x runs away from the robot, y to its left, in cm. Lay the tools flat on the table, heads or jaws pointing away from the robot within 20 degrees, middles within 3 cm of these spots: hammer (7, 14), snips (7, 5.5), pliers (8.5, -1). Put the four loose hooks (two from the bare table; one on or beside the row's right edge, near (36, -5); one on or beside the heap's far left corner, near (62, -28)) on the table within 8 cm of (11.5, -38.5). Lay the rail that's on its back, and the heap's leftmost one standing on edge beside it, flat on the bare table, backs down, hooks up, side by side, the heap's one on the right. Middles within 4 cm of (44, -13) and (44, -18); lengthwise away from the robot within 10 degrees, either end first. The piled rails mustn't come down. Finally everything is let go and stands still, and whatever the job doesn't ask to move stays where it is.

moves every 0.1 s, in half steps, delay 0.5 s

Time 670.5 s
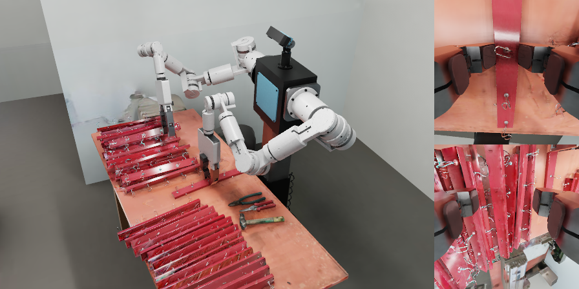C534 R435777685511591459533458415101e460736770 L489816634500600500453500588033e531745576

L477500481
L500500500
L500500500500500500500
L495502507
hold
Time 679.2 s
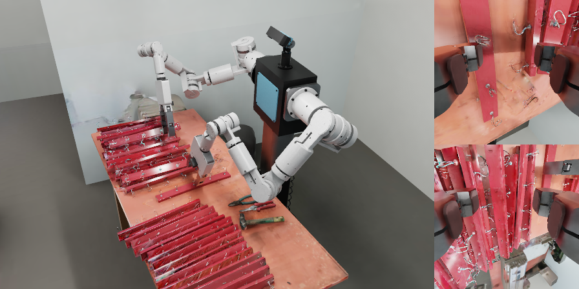C534 R435777685511591459533458415101e460736770 L470807636479588543464452580100e546761550

hold
L497494503504492501500
L493486508506482502500
L487490512503476503500
L482498515503472503500
L482500519504472501500
L483500517504472501500
L483498505501484503500
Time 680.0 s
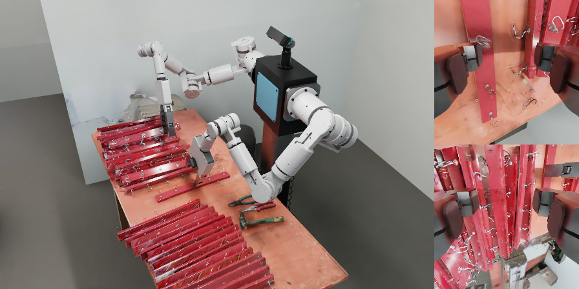C534 R435777685511591459533458415101e460736770 L469807635476587543461451578100e547762550

L486500493e505508510
L482500485e502500501
L481500482
L480500480
L480498480502500501500
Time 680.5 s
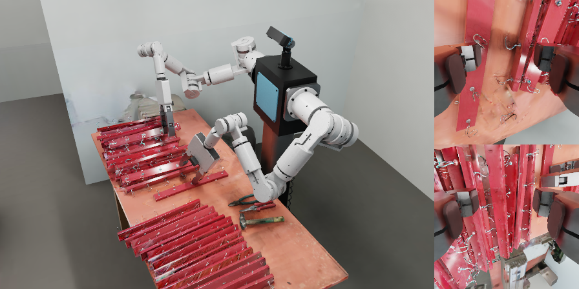C534 R435777685511591459533458415101e460736770 L464806638464585538444448564101e550767556

L480498480
L480500480
L481500482501500503500
L485500484e500494477
L488500485e497490478
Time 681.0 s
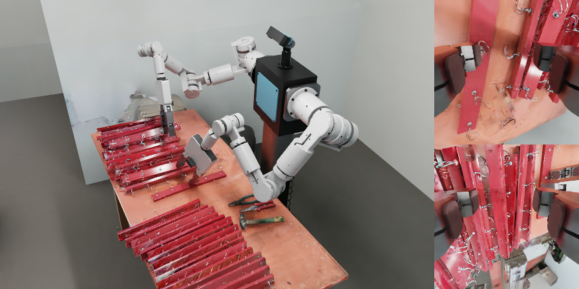C534 R435777685511591459533458415101e460736770 L460806634463585538444448564101e549767556

L486500484
L488500487
L489500490
L491498490
L491498490502500501500
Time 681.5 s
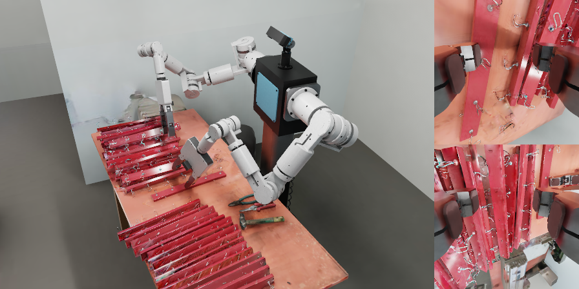C534 R435777685511591459533458415101e460736770 L455806630462584539445446563101e549766553

L492500493
L494502494
L496500494e498492487
L494500494e497492484
L493500491
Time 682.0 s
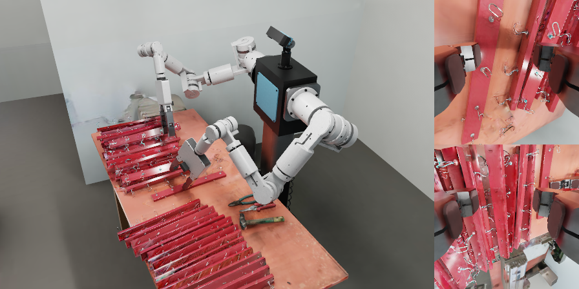C534 R435777685511591459533458415101e460736770 L452805627462584539445446563101e548764550

L496500494
L495500496
L497500497
L497500497
L497500497
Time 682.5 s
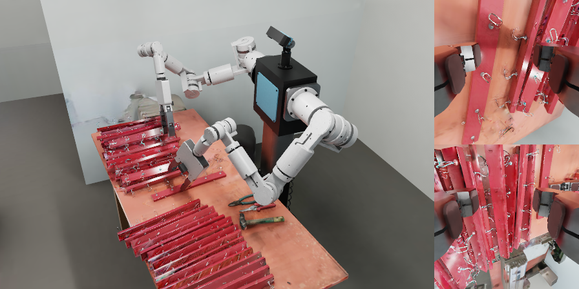C534 R435777685511591459533458415101e460736770 L450805625462584539445445563101e548763548

L495500496
L495500496
L498500495
L498500495
L497500497
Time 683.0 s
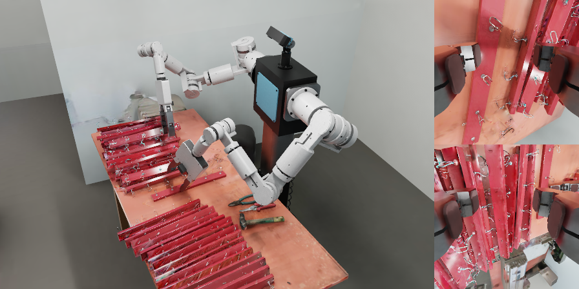C534 R435777685511591459533458415101e460736770 L450806625462584539445446563101e548762548

L497500497502500501500
L495498496
L497500497
hold
hold
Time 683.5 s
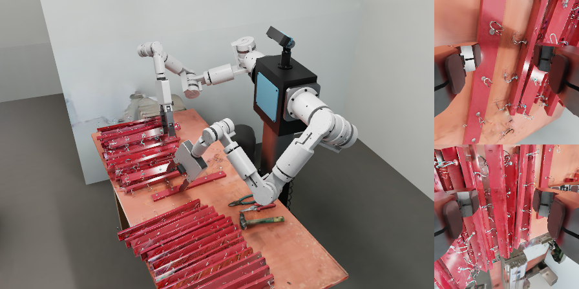C534 R435777685511591459533458415101e460736770 L449806624462584539445446563101e548762547

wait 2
L507490498493502495500
L511480498486506491500
L508470501484508490500
L506476502489506494500
L513488505489508494500
L524498504486508491500e468454506
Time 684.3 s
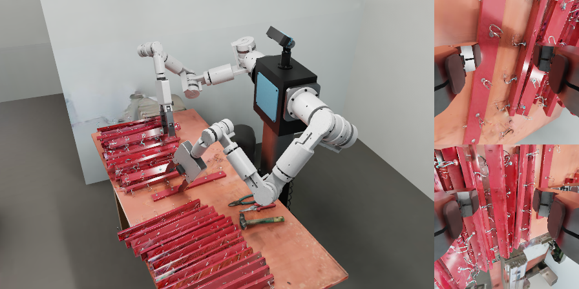C534 R435777685511591459533458415101e460736770 L448805622462584539445446563101e547761547

L526498505484508490500e465448509
L518498502488506491500
L518500504490506492500
L523504506488508491500
L525504507486508491500
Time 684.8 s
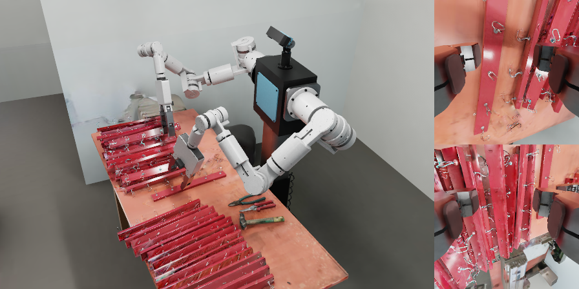C534 R435777685511591459533458415101e460736770 L452802622472591531445458572101e537750550

L525504507486508491500
L513502505493504495500
L511502504493504495500
L518504504491504495500e487474512
L519502507491504495500e487474512
